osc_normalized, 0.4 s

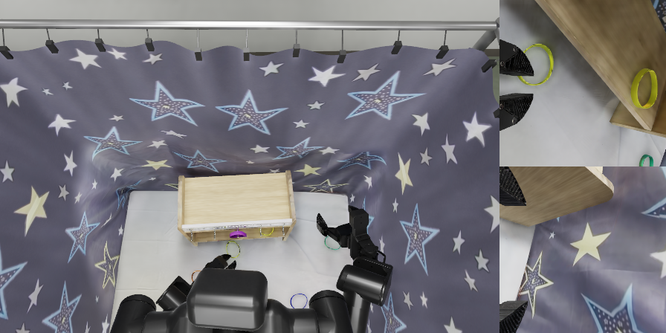R 362 -339 336, 77 21 -61, 24 -97 -3, 105. L 224 36 70, 47 -48 -74, -74 -68 -3, 22. Camera 65 -43 1498, 37 -1 -93, -2 -100 0

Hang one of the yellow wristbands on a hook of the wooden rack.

[0.000, 0.000, 0.000, 0.000, 0.000, 0.000, -1.00, 0.016, 0.004, -0.061, 0.034, 0.072, -0.007, 0.57]
